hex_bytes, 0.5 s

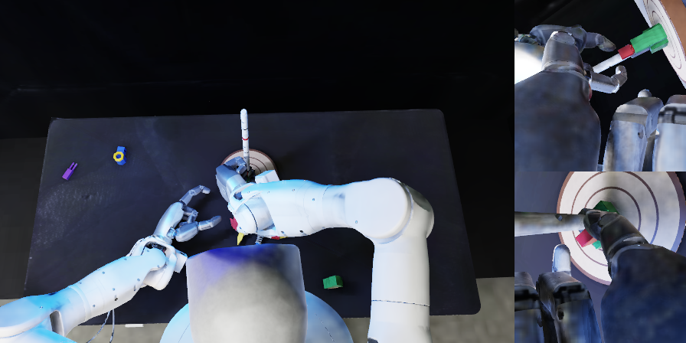R -44 1130 443, 30 61 74, 92 3 -40, 27, tips -47 -76 201, -44 -111 200, -26 -75 100, -5 -78 94, 13 -85 83. L -128 1155 344, 91 26 31, -37 26 89, 78, tips -54 54 199, -55 144 199, -25 76 99, -4 79 94, 15 84 84. Camera 1231, -1 93 36, 100 1 0

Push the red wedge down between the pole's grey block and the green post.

8767E377B7BD66F7D6AFB8008008008008008008008008008008008008008008008008008008008008002AE800800800800800800800800800800800800800800800
